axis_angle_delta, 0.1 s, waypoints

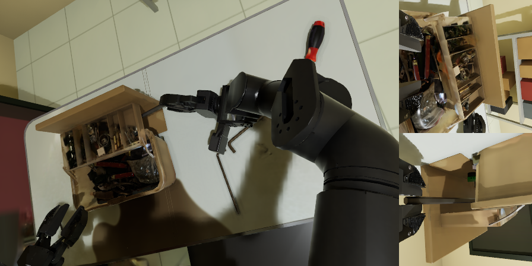R 502 42 81, 37 93 -6, 11 2 99, 13. L 271 324 195, 78 -24 -57, -29 -96 0, 44. Camera 230 -273 727, 22 34 -92, -23 -89 -38

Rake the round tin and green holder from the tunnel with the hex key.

right position: 0.1 4.6 -1.7; rotation: 0.74 -0.65 -0.17 3.5; gripper: 0.0
left position: 0.0 0.0 0.0; rotation: 0.45 0.47 0.76 0.1; gripper: 4.6
